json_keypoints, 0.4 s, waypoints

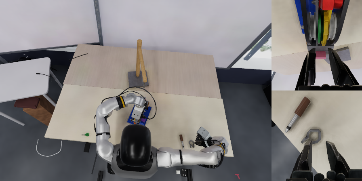R 134 -379 46, 17 37 -91, 71 -69 -14, 24. L 315 -22 135, 33 -11 -94, 30 95 0, 21. Camera -91 8 1041, 49 1 -87, 7 -100 2
{"right": {"points": [112.8, -423.7, 155.2, 117.8, -363.9, 49.0, 149.5, -394.4, 42.6]}, "left": {"points": [275.5, -9.3, 247.3, 320.8, -2.6, 134.5, 308.3, -41.6, 134.6]}}

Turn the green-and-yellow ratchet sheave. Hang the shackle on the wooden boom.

{"right": {"points": [116.1, -414.9, 124.5, 122.1, -356.1, 17.8, 153.2, -386.2, 11.9]}, "left": {"points": [272.5, -7.5, 233.2, 315.8, -6.7, 120.4, 307.1, -34.5, 120.6]}}
